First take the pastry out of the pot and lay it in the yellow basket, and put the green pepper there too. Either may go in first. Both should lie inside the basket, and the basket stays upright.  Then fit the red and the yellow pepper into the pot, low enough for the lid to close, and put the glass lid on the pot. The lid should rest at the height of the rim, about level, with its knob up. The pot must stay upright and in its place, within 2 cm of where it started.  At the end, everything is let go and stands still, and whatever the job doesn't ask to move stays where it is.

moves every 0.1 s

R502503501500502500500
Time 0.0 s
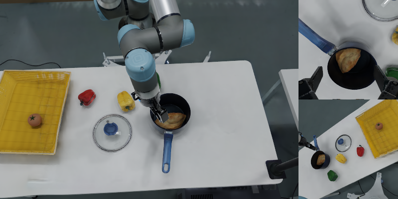C564 R502700335512599496562489422088

R508510504501506501500
R516520509503512502500
R526531515504519504500
R533540521505526506500
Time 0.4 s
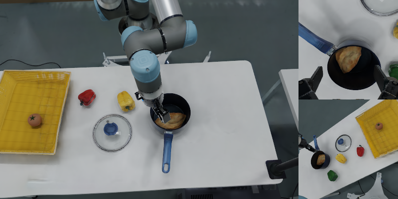C564 R505704337511599497555492417088

R537547526506530507500
R538549529505532508500
R536548530504532508500
R531542527503528507500
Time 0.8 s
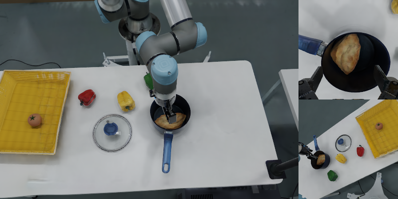C564 R514716344504600500532499405088

R523532522502522505500
R515521515501514504500
R509513509500508502500
R505507504500504501500
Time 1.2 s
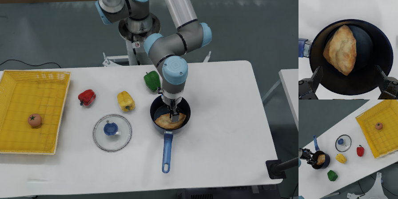C564 R518722348501600501518501402088

R502504502
R501502501
hold
hold
